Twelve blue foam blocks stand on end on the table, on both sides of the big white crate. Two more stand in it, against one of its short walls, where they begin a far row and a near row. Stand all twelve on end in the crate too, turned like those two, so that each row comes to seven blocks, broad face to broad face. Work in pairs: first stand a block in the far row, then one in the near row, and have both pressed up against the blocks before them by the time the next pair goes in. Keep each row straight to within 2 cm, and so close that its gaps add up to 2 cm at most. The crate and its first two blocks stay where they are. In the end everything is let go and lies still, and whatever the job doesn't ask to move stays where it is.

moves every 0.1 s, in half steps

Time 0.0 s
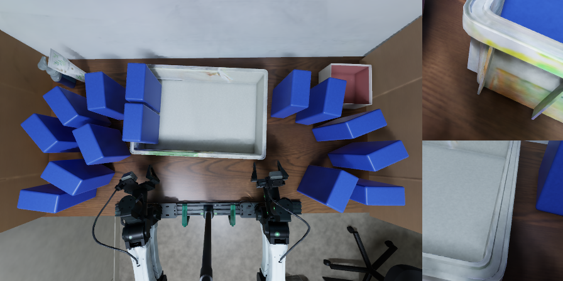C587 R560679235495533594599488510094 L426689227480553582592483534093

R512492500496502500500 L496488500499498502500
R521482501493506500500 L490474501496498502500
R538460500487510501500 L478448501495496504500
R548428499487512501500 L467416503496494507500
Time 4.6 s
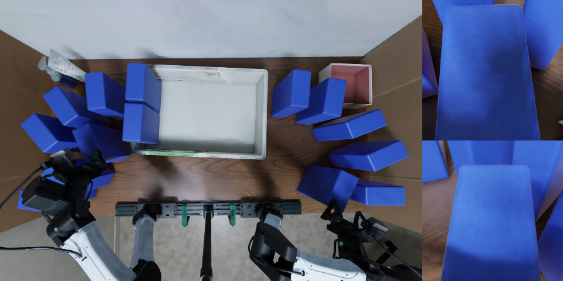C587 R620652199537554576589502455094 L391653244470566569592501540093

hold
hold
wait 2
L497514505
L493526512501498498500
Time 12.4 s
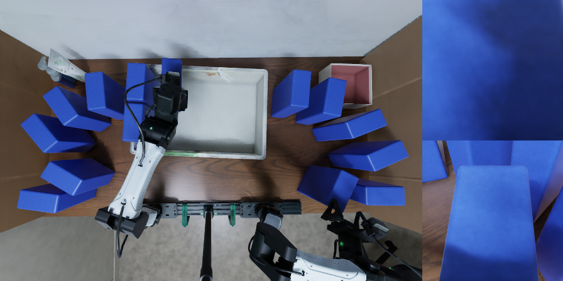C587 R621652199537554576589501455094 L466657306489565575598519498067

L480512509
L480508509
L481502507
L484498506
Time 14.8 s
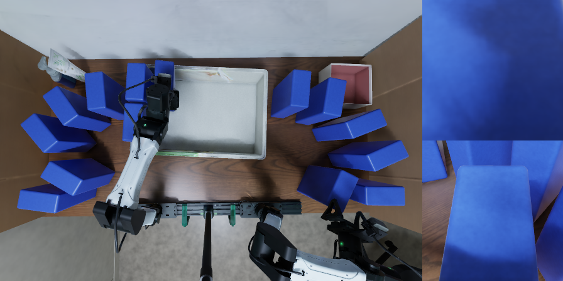C587 R621652199537554576589501455094 L456667309488565575598519499067

L504494490
L503492492
L503492492
L503492492
L503492492
L503492492
L503492492
L503492492
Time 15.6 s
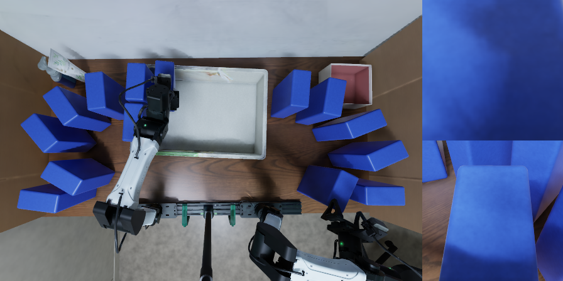C587 R621652199537554576589501455094 L456667309488564576598519499067

L500492493
L499490494500498500514
L498490496500498500511
L498486499500498500507
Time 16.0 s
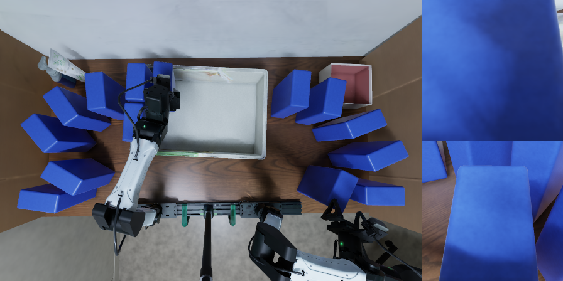C587 R621652199537554576589501455094 L455666308487564576598520499078

L502488501
L504480505
L506466509
L507446511505502496500
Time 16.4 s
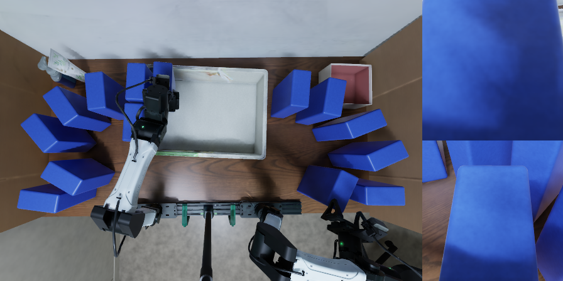C587 R621652199537554576589501455094 L455664307486566574598521499078

L507438511505502496500
L508436510505502496500
L509432513507502497500
L506420509508500495500
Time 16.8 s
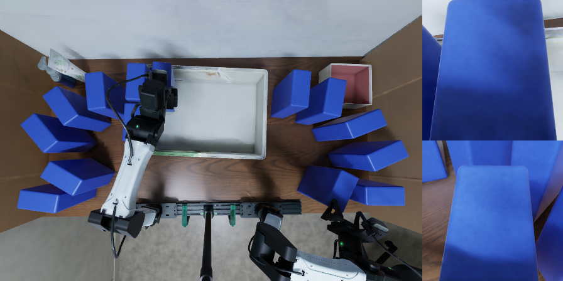C587 R621652199537554576589501455094 L455657307486565574598521500078

L502412504506500494500
L486414489508496495500
L471424475509494494500
L457446459505490492511
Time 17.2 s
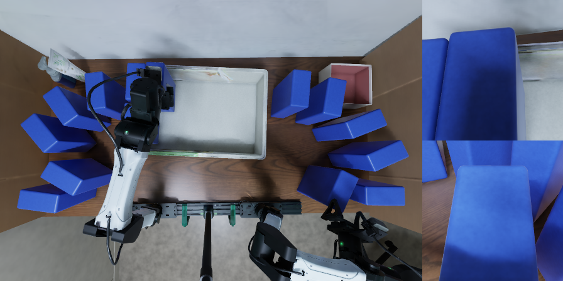C587 R621652199537554576589501455094 L453643304486563576598520501081

L443458455505486492511
L436484448500484493510
L438508444494484494505
L440522445493484493500
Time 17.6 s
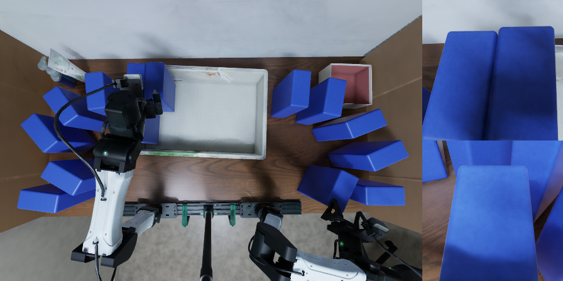C587 R621652199537554576589501455094 L443636294482561577598518509092

L440522445493482493500
L438522444495482492500
L438520444495482492500
L440522445495482492500
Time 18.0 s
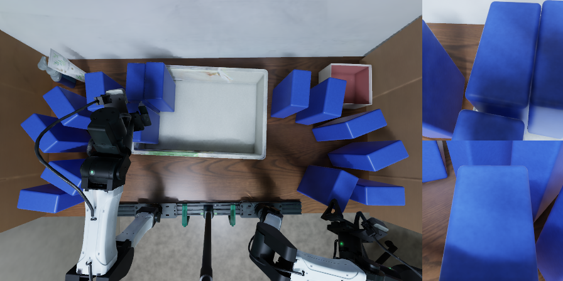C587 R621652199537554576589501455094 L433636283475561575597516519092

L442522446498482492500
L443528445496480491500
L443528445496480491500
L443528448498480492500
